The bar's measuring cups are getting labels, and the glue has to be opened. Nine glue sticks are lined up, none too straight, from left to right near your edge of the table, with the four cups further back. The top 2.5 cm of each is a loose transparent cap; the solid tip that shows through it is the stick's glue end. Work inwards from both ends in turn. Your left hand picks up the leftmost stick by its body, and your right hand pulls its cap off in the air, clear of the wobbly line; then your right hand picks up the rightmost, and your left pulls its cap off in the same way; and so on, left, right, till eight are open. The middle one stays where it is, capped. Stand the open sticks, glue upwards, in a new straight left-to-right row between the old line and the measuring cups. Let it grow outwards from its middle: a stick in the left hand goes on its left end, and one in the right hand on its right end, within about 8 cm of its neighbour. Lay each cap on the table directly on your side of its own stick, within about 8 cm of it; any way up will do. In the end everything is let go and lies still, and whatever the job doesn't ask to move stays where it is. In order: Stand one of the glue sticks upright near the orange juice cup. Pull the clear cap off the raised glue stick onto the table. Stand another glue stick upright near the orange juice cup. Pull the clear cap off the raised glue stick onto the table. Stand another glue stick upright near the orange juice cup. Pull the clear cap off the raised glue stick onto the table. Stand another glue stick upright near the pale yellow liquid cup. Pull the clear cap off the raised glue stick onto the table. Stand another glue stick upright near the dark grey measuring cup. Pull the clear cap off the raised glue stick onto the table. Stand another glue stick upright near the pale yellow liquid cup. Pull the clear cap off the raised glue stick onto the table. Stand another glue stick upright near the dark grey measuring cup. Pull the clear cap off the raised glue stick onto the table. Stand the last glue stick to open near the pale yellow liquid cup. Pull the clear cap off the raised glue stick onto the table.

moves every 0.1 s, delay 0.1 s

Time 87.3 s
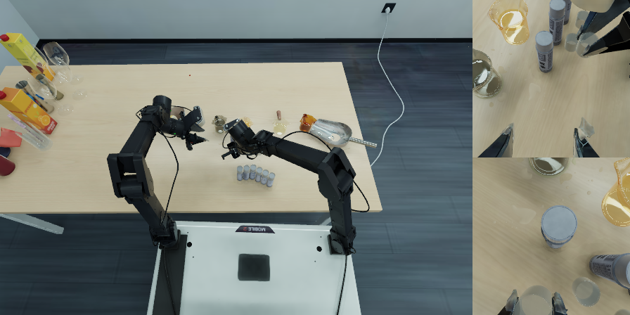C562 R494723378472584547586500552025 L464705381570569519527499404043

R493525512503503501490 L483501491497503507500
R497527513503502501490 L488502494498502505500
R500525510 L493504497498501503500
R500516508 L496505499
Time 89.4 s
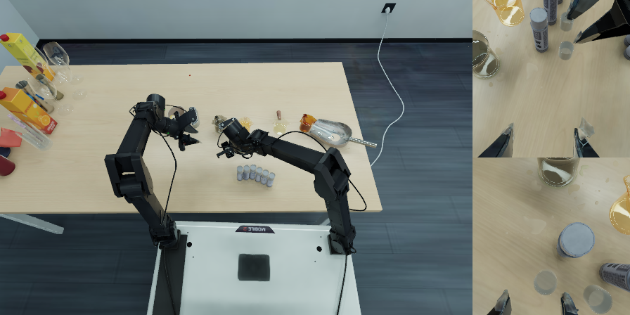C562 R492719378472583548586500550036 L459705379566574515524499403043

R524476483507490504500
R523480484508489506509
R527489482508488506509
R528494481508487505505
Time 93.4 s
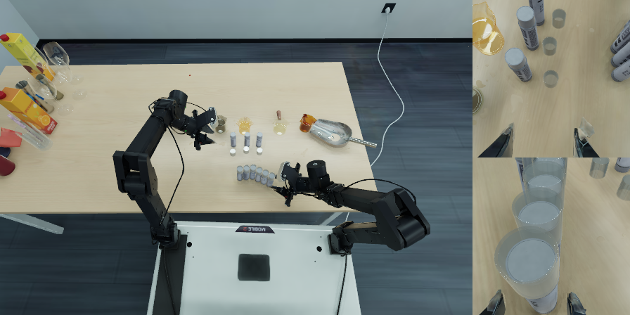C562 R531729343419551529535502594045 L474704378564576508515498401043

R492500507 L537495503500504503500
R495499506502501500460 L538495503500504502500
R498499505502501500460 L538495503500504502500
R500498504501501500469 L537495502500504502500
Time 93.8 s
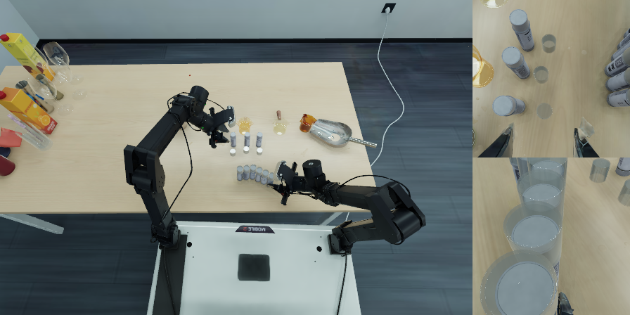C562 R528730344419551530535502594031 L488703378561579504508498400043

R500498503501501500478 L537496502500504503500
R500499503501501500478 L538496501500504503500
R500499503501501500478 L535497501500503502500
R505487503 L533499501500502502500
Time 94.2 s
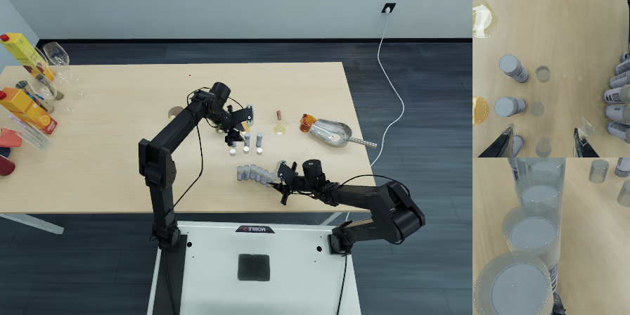C562 R528730345419551530535501594023 L504702378559581499500498400043

R510477503 L533500502500501502500
R513470510 L527501501
R514471515499497499490 L519502500
R512475514499497499490 L511500502
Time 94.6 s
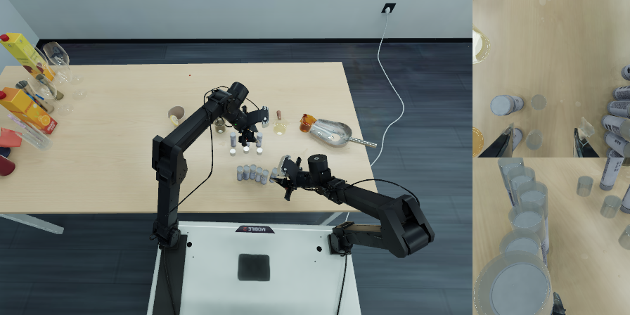C562 R531721348419550531537501593023 L515703378557582496497498400043

R506485520500495499490 L507498504
R501493528499494500490 L504497503
R500496534500494500490 L502497503
R495495533501493500490 L502497503
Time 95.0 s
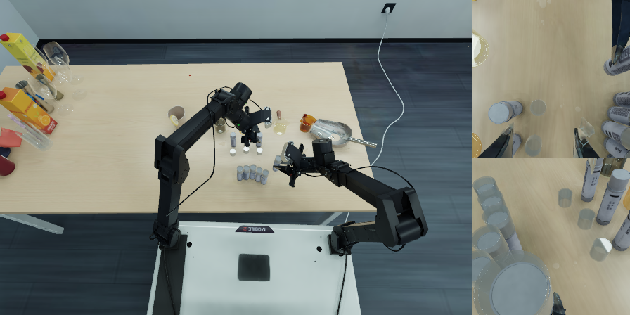C562 R533716358418551527533502594023 L517703378556583496498497400043

R490496530501493500490 L502497502
R489497526501494501490 L502497503
R493498515500496501490 L502497503
R493497511500496501490 L502497502
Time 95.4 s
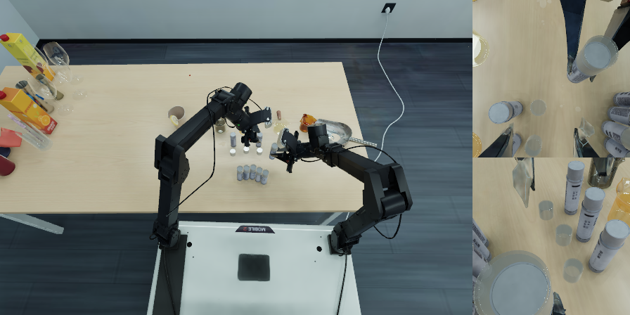C562 R530716369417551522527501596023 L517703378556583497498497400043

R492497511500496501490 L502497502
R491497512500496501490 L502497502
R493498509500497500490 L502497502
R494497507500497500490 L502498502
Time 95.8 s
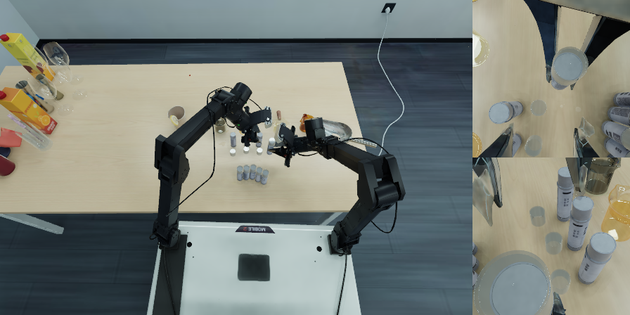C562 R528716374416551520524502597023 L517703378556583497498497400043

R494497505500497501490 L502498502
R494498505 L501498502
R494498504500497501490 L501498501
R494497505 L501498501
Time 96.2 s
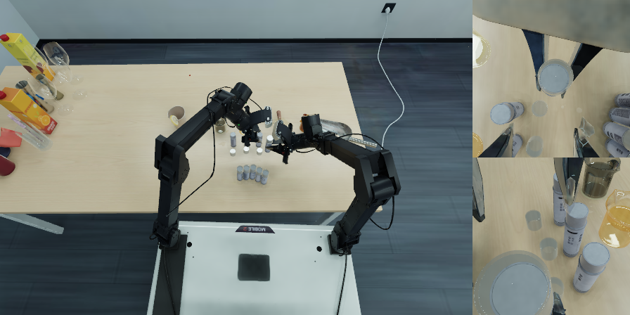C562 R526716377416551518522502598023 L517703378557582497498498400043

R495496503 L501498501
R497497501 L501498501
R498497499 L501498501
R499497499 L501498501
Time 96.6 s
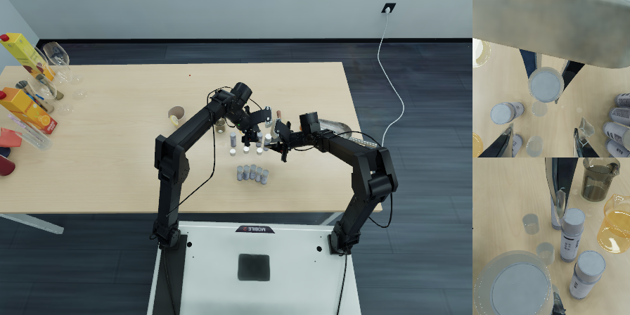C562 R525716378416551517521502598023 L517703378557582497498498400043

R499497499 L501498501
R499497499
R499497499
R499497499
R499497499
R500498500
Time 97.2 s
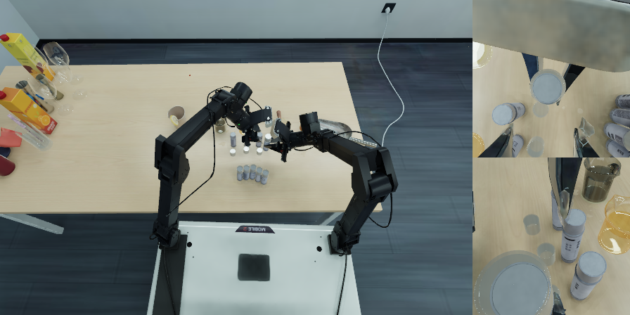C562 R525716378415551517521502598023 L518703378557582498499498400043

hold
hold
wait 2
L507502500
L515504500
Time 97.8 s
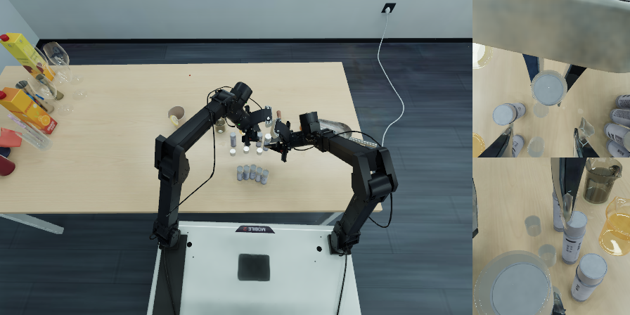C562 R525715378415550516520502598023 L518703379557582498499498400043

L520506499
L519507499
L514505501
L511504502
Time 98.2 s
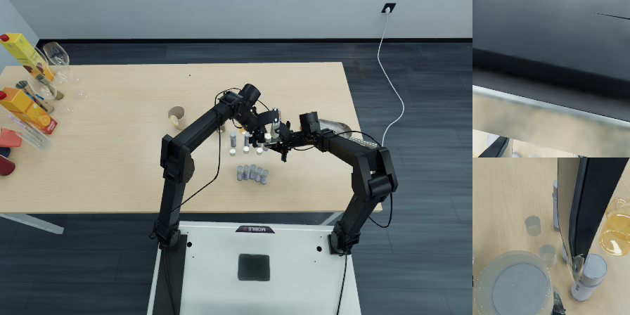C562 R525715378415550516520502598023 L525704378557582498498498400043

L506503502500500500460
L503502501500500500460
L500501500500500500470
L500501500500500500477
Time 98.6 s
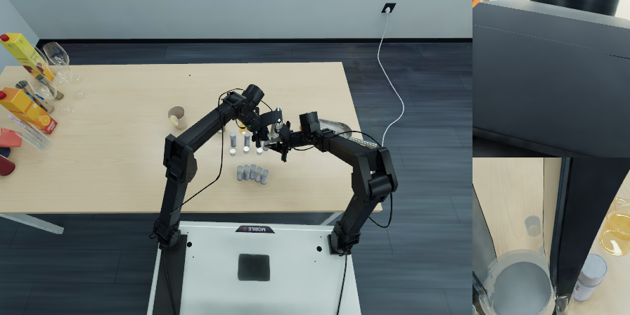C562 R525715378415550516520502598023 L527705378557582498498498400024

L500501500500500500477
L500501500500500500477
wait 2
L500493501
L500485500
L500480500
L499482500
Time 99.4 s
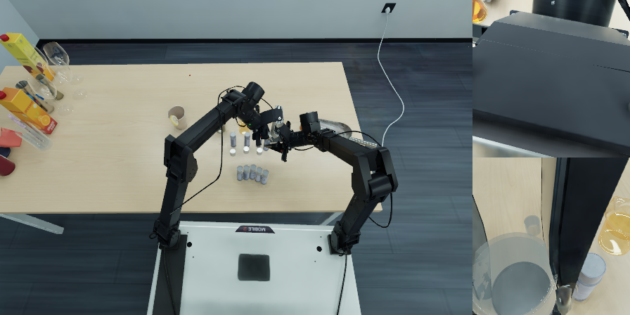C562 R525715378415550516520502598023 L527701378557582498498499400024

L499491499
L498499498
L499502498
L499502499
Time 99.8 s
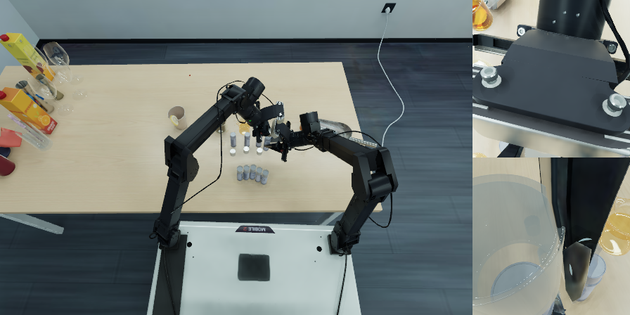C562 R525715378415550516520502598023 L527697379557582498498499400024

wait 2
R503502505501504500490 L491502499499498501490
R506503511501508500490 L483503500499495501490
R512506519500514499490 L478502501500491500490
R515506525500518499490 L478499503502488498490
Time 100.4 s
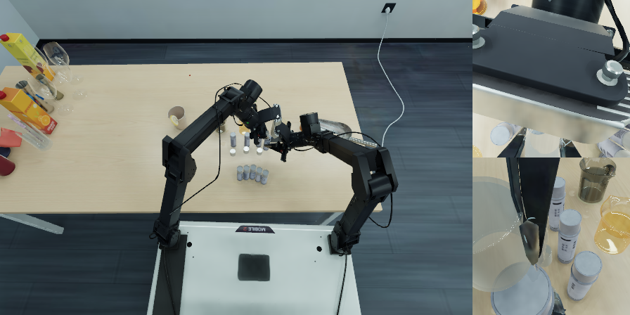C562 R525716380416550520524501597023 L523700378556583498502497400024

R517507526500519499490 L484500503502486499490
R515507525500518499490 L490501503502485499490
R513514521500515500490 L493502503501484499490
R511523518500513500490 L494503502501484499490
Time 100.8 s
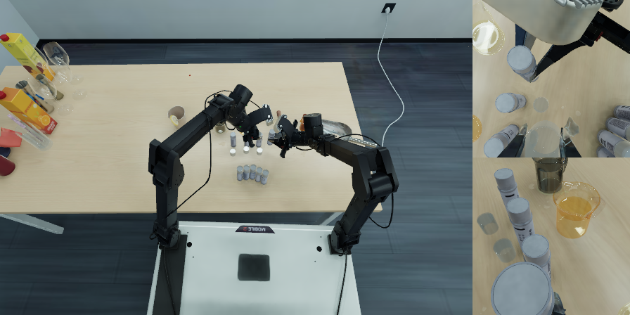C562 R530718388422550537543501590023 L517701378555583509519498402024

R508526511499509499490 L494502503501484499490
R506522508500506499490 L494502503502484499490
R504516506501503499490 L494502503502484499490
R503514504 L494502502501484499490
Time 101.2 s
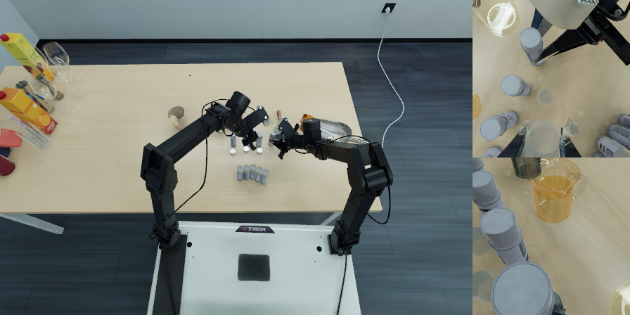C562 R532726390425550542550501587023 L514704378552583518535498406024

R503508503 L493502502501484499490
R503505503 L493503502501484499490
R503503503500502499522 L493503503502484499490
R503503503500502499522 L493503503502484499490
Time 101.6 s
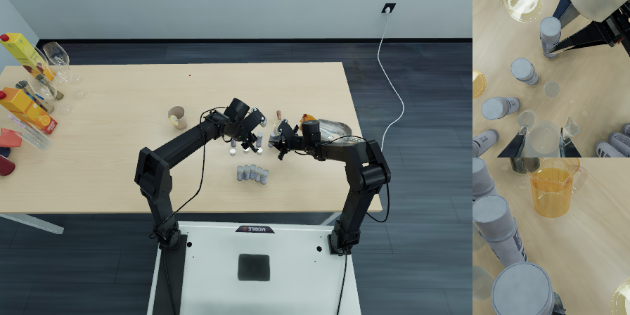C562 R532729391425550543550501587024 L511706377547583529555499416024

R507491500500502499518 L494501503501485499490
R511480497 L494501503501487499490
R518472494499501498500 L495500503501489499490
R522472490497498497500 L496500502502492499490
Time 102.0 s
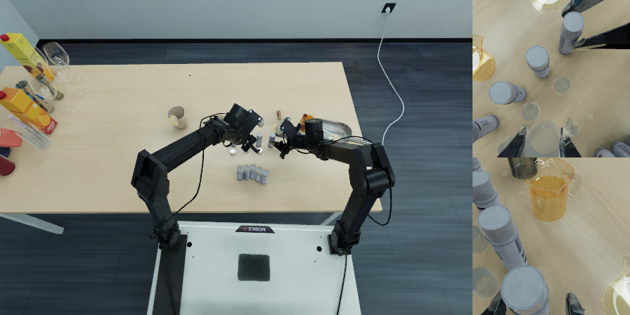C562 R534723390425550544551500586043 L509708377541583537568499427024

R522477489497498496500 L498499502502494499490
R526483486496495493500 L510504502501493500490
R530488484494493491500 L523508502501492500490
R532490483494492490500 L528512501501493500490
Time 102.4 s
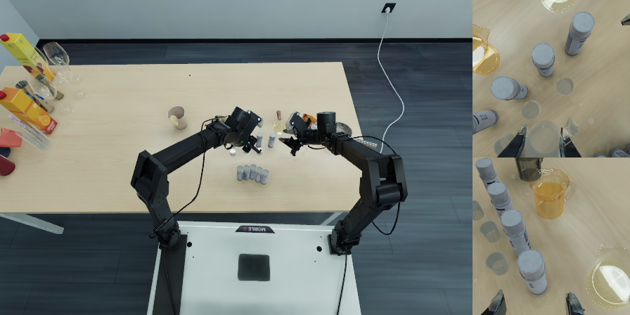C562 R543714387426555539547500588043 L510710377538583541574499432024

R530492482494492490500 L529513502501492499490
R529492482494491491500 L531513505502490499490
R529491482494491491500 L535514504502489499490
R518497486496494494500 L522508503502492499490
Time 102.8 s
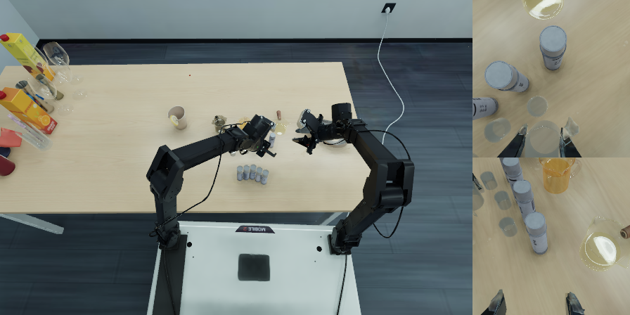C562 R553709383429563531540500592043 L520715376535583543578500438024

R516500486495495494500 L519511505501493499490
R520497487496495493500 L522516508502493500490
R520496489496495493500 L522518506501493500490
R518499489496496493500 L515522505501496500490
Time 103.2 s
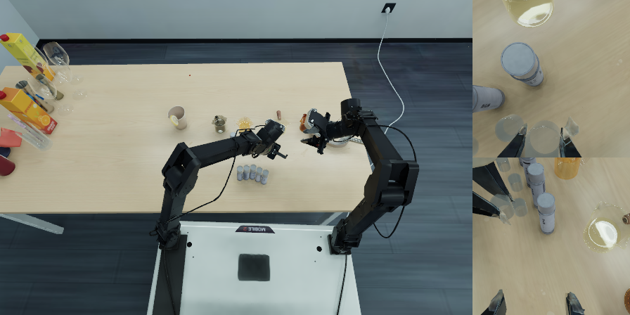C562 R560705379431568524532500595043 L530721377531583546583500445024

R516501489495496493500 L507525512502497499490
R512502491496498495500 L503527512502498500490
R507504494497499497500 L500526509
R503504496497500498500 L501517507
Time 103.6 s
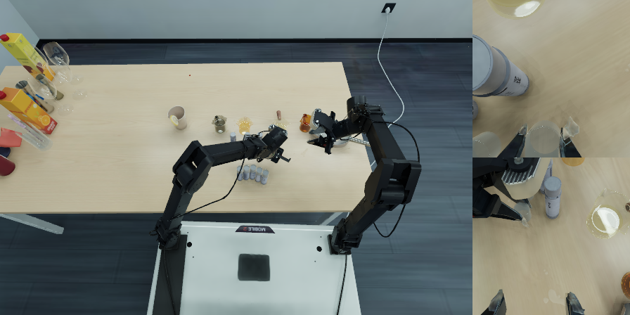C562 R565703377434573519528500596043 L534733378529583547585500447024

R503504497497500498500 L500512506
R503504497 L500505504
R503504497 L500502503
R503504497 L500500503501500500514
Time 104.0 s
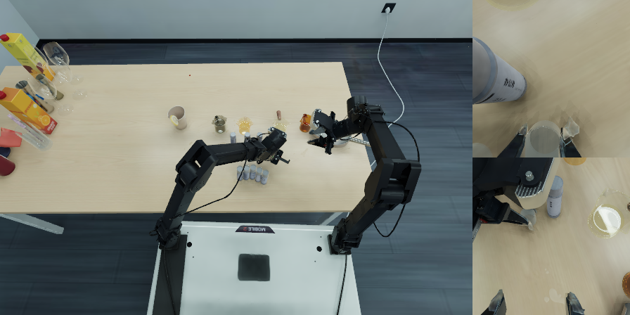C562 R565703377434573519527500596043 L534737379530583547585499448024

R502504497 L499500503501500500514
R503504497 L499500503501500500512
R502504497 L499500502
R502504497
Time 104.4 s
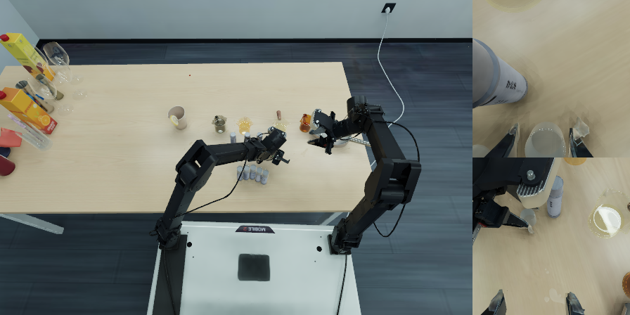C562 R565703377434573518527500596043 L534737379530583548585499448037

R503505497
R503504497 L500500502
R503504497 L500486500
R502504497 L500472498
R502504497 L499459496
R503504497 L499454495
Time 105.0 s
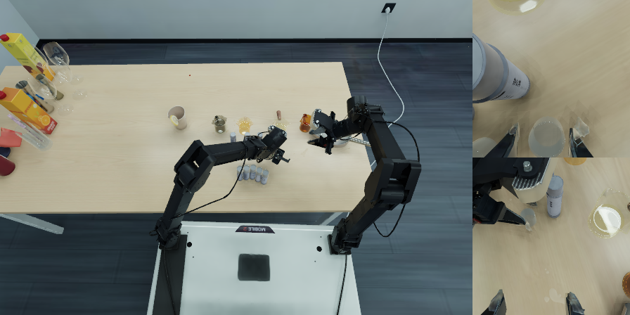C562 R565703377434573518527500596043 L534732379530583547585500447037

R503504497 L497458494501500500500
R502504497 L496474496
R503504497 L487479492503505500500
R503504497 L478479487505510498500
